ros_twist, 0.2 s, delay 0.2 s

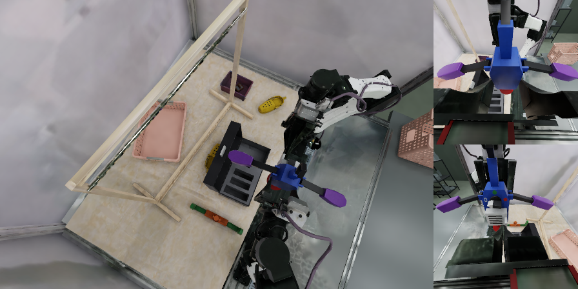R 104 -30 412, -6 100 -3, 100 6 0, 0. L 83 65 417, 7 -100 -7, -100 -7 0, 62. Camera 206 209 1007, 14 -27 -95, -89 -46 0

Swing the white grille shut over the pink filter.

right_twist: {linear: {x: 0.002, y: -0.029, z: 0.000}, angular: {x: 0.03, y: 0.04, z: 0.00}}
right_gripper: {position: 0.000}
left_twist: {linear: {x: -0.002, y: 0.003, z: 0.003}, angular: {x: 0.00, y: 0.00, z: 0.00}}
left_gripper: {position: 0.022}
